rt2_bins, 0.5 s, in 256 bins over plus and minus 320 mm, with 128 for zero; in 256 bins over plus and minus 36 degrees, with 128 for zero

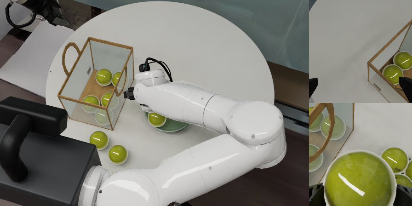R 438 -96 189, 50 24 -83, 44 -90 1, 63. L 582 239 307, 42 -42 -81, -71 -70 0, 87. Camera -200 -302 1165, 52 14 -84, 27 -96 1

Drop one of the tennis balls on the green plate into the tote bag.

0 129 154 142 137 113 121 203 128 128 128 128 128 128 47
